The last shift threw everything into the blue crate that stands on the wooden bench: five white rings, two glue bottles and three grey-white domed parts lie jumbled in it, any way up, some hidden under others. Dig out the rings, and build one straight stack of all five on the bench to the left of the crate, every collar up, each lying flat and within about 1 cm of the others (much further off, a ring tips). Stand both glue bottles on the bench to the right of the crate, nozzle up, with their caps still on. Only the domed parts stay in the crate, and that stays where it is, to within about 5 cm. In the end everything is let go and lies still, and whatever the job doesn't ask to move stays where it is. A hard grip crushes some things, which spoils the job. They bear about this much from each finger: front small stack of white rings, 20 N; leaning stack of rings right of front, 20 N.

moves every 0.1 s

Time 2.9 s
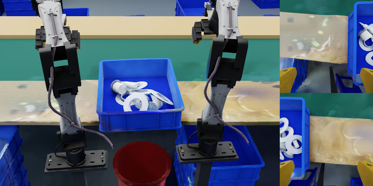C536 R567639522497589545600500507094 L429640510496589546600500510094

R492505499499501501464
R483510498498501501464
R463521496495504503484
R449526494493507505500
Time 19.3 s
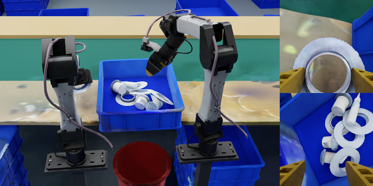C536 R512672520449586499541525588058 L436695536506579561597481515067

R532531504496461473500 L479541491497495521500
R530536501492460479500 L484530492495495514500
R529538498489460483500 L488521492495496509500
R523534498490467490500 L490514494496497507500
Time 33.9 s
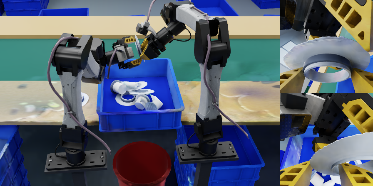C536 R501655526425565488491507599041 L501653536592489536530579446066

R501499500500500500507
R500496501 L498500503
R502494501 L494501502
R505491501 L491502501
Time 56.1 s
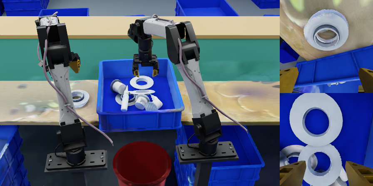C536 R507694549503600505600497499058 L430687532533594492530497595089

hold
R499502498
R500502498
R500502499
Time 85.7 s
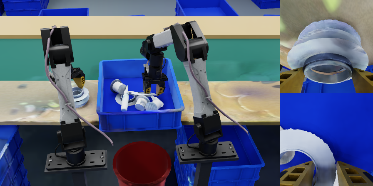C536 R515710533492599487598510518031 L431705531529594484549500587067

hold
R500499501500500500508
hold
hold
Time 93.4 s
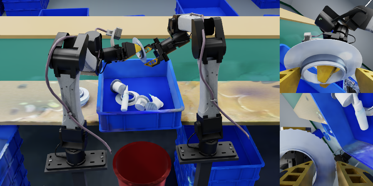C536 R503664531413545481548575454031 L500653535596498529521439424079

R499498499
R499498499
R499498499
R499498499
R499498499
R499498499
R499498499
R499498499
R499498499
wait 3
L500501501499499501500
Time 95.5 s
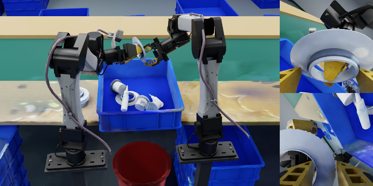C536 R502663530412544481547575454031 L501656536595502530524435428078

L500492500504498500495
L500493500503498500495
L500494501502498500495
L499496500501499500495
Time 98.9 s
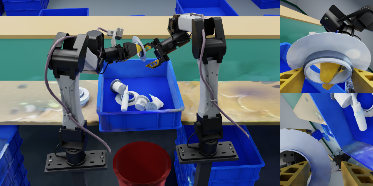C536 R503664531413546482549575455045 L500654536594501533527438426065

R499497500 L475506489494499501500
R503495501 L460512489486492503500
R509494503 L449517491479486504500
R516491507 L449517493478483505500
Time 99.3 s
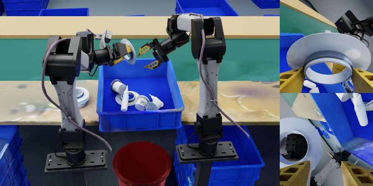C536 R502663528414545478550573453045 L489657536590510543536427442065

R522488511503502501500 L458516489477485506500
R513497511506501496500 L464516489476486507500
R499510507507500491500 L465510493478485508500
R483522499508497479500 L465502499481485509500
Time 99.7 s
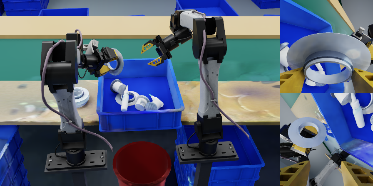C536 R505661530415548481552574457045 L475667533576536553551416484065

R473527490508497469500 L465500501480484510500
R473528486508497461500 L464502501477484510500
R479528490510500457500 L464505502475484511500
R485529500514501455500 L462511504472484511500
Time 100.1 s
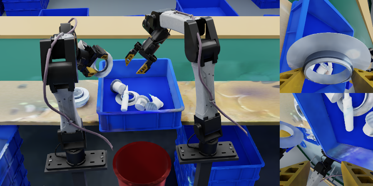C536 R492668522437574477577557473045 L462668531558562552561424522065

R488531506516502454500 L462518504468483512500
R490541510516502453500 L461522503466484512500
R492548512516502452500 L460524503466484512500
R496551515517502454500 L459530503465485511500
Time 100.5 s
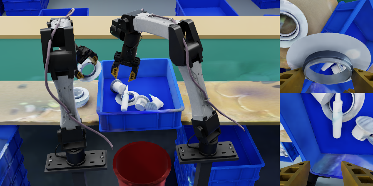C536 R482679516482598488598517489045 L447676531536590525565456562065

R499551519519501458500 L459534502464485511500
R505542522517503468500 L464541501467488510500
R508532522514504478500 L470546500470490509500
R510516521511505487500 L482540498477492505500
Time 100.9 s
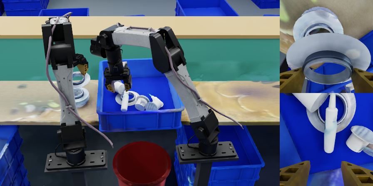C536 R481692517512599499599488493045 L434689531522597494561491579065

R507507518508504492500 L492532498484494502500
R505504515506504495500 L499517497492495499500
R504506512505503496500 L503507498496496497500
R504508510504503496500 L506503498497496495500
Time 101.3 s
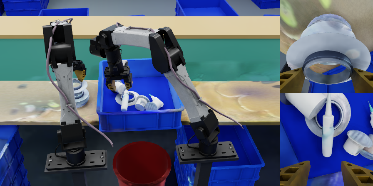C536 R482692519514599503599486491045 L432695531517598487559501581065

R503508509503503497500 L507503498497497494500
R503507508502503497500 L508503498497497494500
R502504506502502499500 L508504497497497494500
R501501505 L507504498498497494500
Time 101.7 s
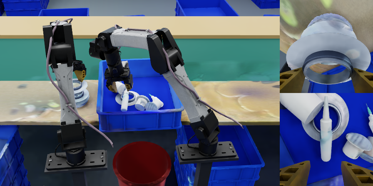C536 R482694520517598505598483489045 L432695531518597486558501581065

R501499503 L506502499499498495500
R502499501 L505501499499499496500
L503501499
L502501499
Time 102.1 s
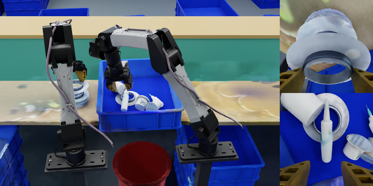C536 R482694520517598505598483489045 L433695531522596485557500582065

hold
hold
hold
hold
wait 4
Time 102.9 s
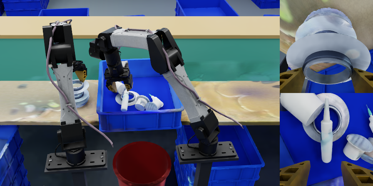C536 R482694520517598505598483489045 L433695531523596485557499582065

hold
R500498499
R499498500
R499498500
R499497500
R499497500
R500502500 L498504500
R501506501 L496507501
R503515501499501500500 L495510501
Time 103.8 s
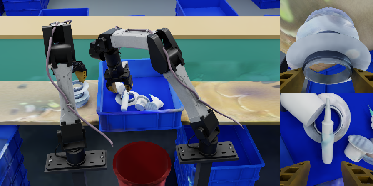C536 R482695520517598506598484489045 L433696530523596485556500583065

R506521501 L494513502
R507525501 L496515501
R508525500 L498517500
R507522500 L499515499
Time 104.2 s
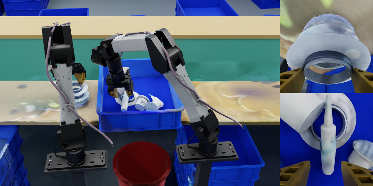C536 R483703521516598506598484488045 L432699531523596486556499583065

R506520499 L500513499
R506516500498500499495 L500509500
R505514500498500499495 L500507500
R504512500 L500507500
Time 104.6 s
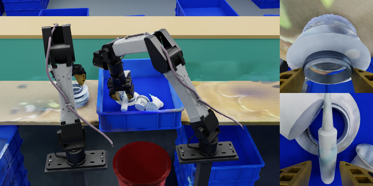C536 R484707521516599506598485488041 L432700531523596486556499583065

R504511499 L500507500
R504509499 L500506500
R504507499 L500505499
R503506499499500499495 L500503500
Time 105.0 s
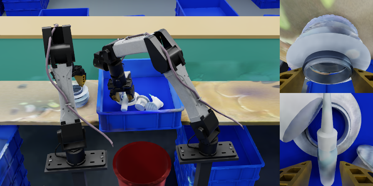C536 R484708521516599505598484488041 L432701530523596484556500583065

R503506499499500499495
R503505499499500499495
R502504500499500499495
R501503500499501499495
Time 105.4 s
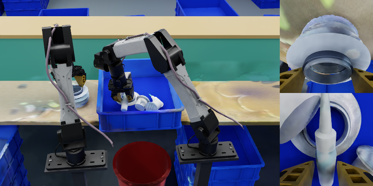C536 R485708521517598505598484489031 L432702530523596484557500582065

R501503500499501499495
R500503500499500500495
R499503500499500500495
R500503499499500499495
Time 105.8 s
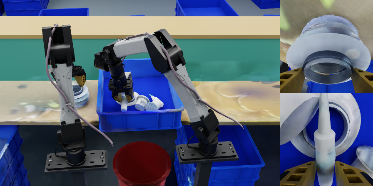C536 R485708521517598505598484488026 L432702530523596484557500582065

R500503500499500500495
R499503500500500500495
R499503500500500500508
R500503500
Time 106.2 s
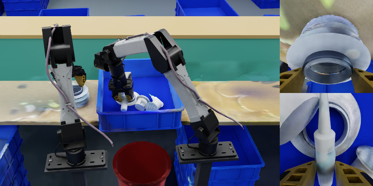C536 R485708521517599505598484488026 L432702530523596484557500582065

R500503500
R500502499
R500502499
R500502500
R500502500
R500502499
R500502499
R500502499
R500502500
R500502500
R500502500
R500502499
R500502500
R500502499
R500498499 L500499500500500500524
R500494499 L500499500500500500524
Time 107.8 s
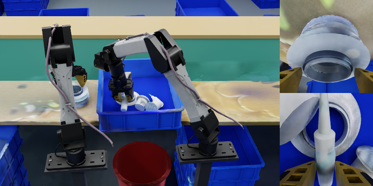C536 R485708521517599505598484488026 L432702530523596484557500582077

R501482500 L500499500500500500512
R501471501502499500500
R513451506508497503500 L499496501
R522433513515495506500 L499493501
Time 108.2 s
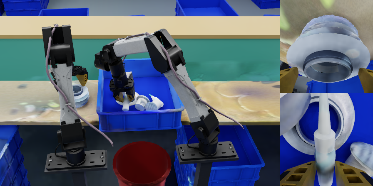C536 R488706520519598503598481490026 L432702530523596484557500582089

R543420517523492508500 L498482504
R558416521529490508500 L496470505
R570426520531488506500 L495454507508500502500
R575438518531487503500 L494444508515500503500
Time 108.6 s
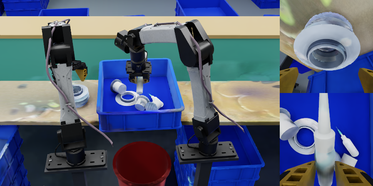C536 R504686527504595530600498494026 L432695531523596484557500582089

R578450515531485501500 L495445504515499503500
R579456512532484500500 L495444504516499502500
R579465510532483499500 L497460503511500502500
R576473507531482499500 L498476501507500501500
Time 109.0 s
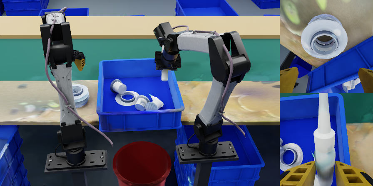C536 R530675536493577563600507503026 L431683532521598495557493582089

R570486504529480499500 L498484501504500501500
R562495502528478499500 L498485500504500501500
R553504501526476499500 L498485500504500501500
R544508501525474500500 L498485501504500500500
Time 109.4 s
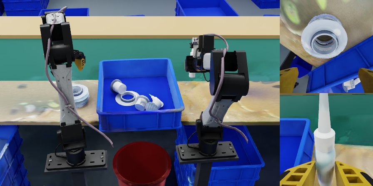C536 R559676542487553584599505512026 L431683532521598495557493582089

R536512501524474501500 L498486501504500500500
R531518501521474502500 L498488501504500501500
R528523499519476504500 L500493500
R530522500519477504500 L500497500
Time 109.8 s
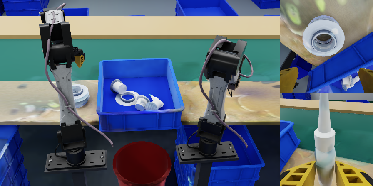C536 R577683547476533591597501526026 L430679532520598498557490582089

R526523499516480505500
R524521501514482504500
R515506505512486502500
R508498505510489500500
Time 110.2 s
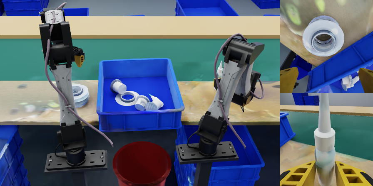C536 R588697547462520590592504538026 L430679532520598498557490582089

R500489503508492499500
R500486503506494499500
R501484503505496498500
R503484504504497498500
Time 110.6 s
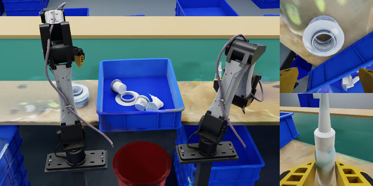C536 R587698547458517589590503543026 L430679532520598498557490582089

R503484504504498498500
R504484504504499498500
R503486503504499498500
R502487502503499498500
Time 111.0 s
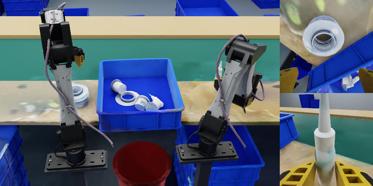C536 R588697548457516589590502544026 L430679532520598498557490582089

R502489502503500498500
R501491501
R501496501
R501498501
